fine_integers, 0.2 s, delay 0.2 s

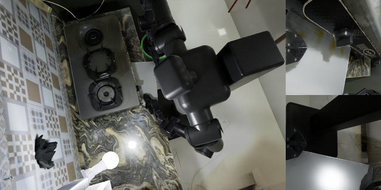R -21 -350 11, -4 65 -76, 100 2 -3, 0. L 149 -118 22, 20 -85 -49, -98 -21 -4, 0. Camera 256 168 1394, -7 -21 -97, -96 30 0
-2093,-34985,1123,-17928,-18094,-6236,0,14920,-11752,2169,17584,-14601,10669,0

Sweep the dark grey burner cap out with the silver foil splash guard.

390,-35389,892,-18136,-18112,-6446,0,14197,-11235,1099,17694,-14660,10314,0
